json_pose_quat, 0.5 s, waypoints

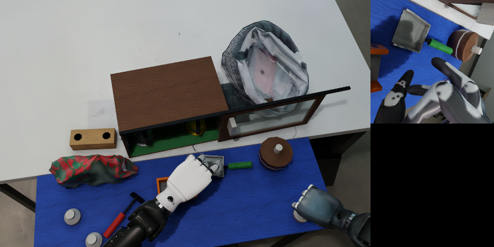R 316 -299 31, -21 28 -94, 68 73 7, 21, tips -74 89 151, -80 134 160, -83 101 130, -110 121 131, -97 103 84. L 441 -62 99, 13 -71 -69, 30 -64 71, 58, tips 66 86 156, 70 160 161, 74 111 130, 101 133 132, 88 112 84. Camera 140 38 957, 46 -5 -89, -11 -99 0
{"right": {"position": [0.316, -0.299, 0.031], "rotation": [0.149, -0.353, -0.919, -0.094], "gripper": 0.021, "thumb": [-0.074, 0.089, 0.151], "index": [-0.080, 0.134, 0.160], "middle": [-0.083, 0.101, 0.130], "ring": [-0.110, 0.121, 0.131], "little": [-0.097, 0.103, 0.084]}, "left": {"position": [0.441, -0.062, 0.099], "rotation": [0.393, 0.905, 0.165, 0.001], "gripper": 0.058, "thumb": [0.066, 0.086, 0.156], "index": [0.070, 0.160, 0.161], "middle": [0.074, 0.111, 0.130], "ring": [0.101, 0.133, 0.132], "little": [0.088, 0.112, 0.084]}}

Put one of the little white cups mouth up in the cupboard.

{"right": {"position": [0.317, -0.298, 0.058], "rotation": [0.150, -0.353, -0.919, -0.094], "gripper": 0.011}, "left": {"rotation": [0.393, 0.904, 0.166, 0.001], "gripper": 0.063, "thumb": [0.066, 0.087, 0.156]}}
